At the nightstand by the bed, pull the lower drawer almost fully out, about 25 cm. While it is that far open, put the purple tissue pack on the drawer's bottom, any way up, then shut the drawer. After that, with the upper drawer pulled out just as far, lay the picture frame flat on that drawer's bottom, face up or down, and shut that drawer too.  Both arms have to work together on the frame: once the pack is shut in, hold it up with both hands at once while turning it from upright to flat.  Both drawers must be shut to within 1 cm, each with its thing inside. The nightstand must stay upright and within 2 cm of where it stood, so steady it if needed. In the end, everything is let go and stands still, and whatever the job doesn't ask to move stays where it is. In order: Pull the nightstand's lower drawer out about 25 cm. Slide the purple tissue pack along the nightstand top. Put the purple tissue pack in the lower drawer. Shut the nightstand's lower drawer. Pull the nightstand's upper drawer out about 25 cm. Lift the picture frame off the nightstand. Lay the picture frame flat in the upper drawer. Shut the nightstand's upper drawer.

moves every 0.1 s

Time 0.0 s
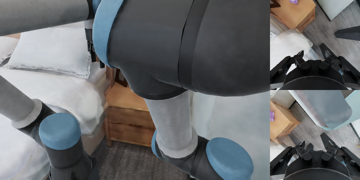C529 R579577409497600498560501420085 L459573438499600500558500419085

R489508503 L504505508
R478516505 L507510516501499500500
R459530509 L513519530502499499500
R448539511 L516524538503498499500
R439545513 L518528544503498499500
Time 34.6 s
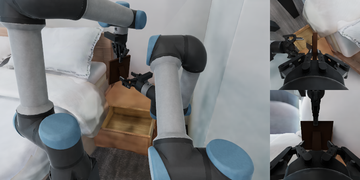C529 R486608491430485570570499571085 L477589499490599510430485570018

R497504505
R500506501
R501506501
R501506500
R501506500
R501505500
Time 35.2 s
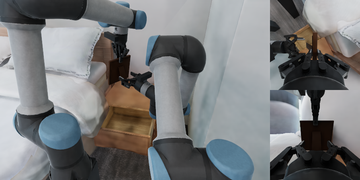C529 R485609492430486570570500571085 L477589499490599510430485570018

R501503501
R500502501
R500501500
hold
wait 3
R494500506500500500489 L499501500
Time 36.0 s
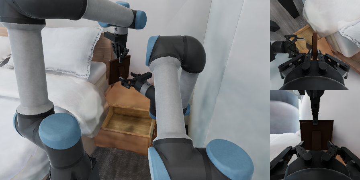C529 R485609492430486570571500571084 L477589499490599510430485570018

R488499511500500500489 L497501499
R486498513500500500477 L497500498500500499490
R489498510500500500487 L497499498
R494499506500500500460 L498498500
R496499504500500500460 L498498501
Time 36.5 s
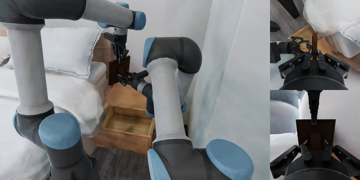C529 R481609496430486570571500571051 L477590498490599510430486570018

R498499501500500500460 L498498501
R498499500500500500460 L498498501
R499500500500500500462 L498498500
R500500500500500500462 L499498501
R500499500498498498462 L499498501498497498490
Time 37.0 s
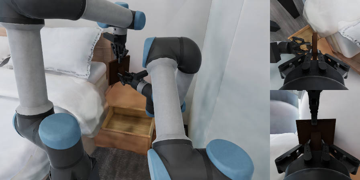C529 R480609496430486570570500571038 L477590498491599510430486570018

R501499500497496497490 L498498502497495497490
R504497501493490493490 L497497503494489492490
R506496501491485490490 L498497505491485489490
R509494501488481485490 L498496505489480485490
R511493501488479483490 L497496504489479484490
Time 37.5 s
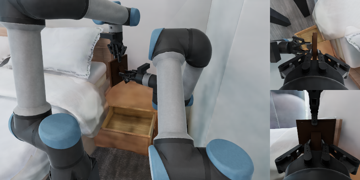C529 R482607496416506554554499584038 L475589499505600497416506554019

R511492501490481484490 L498496502491480484490
R510493501492483485490 L498497501492483485490
R509494501494486487490 L498498500494485486490
R509494500494487486490 L499498499495486486490
R509493500495487486490 L499498498495486486490
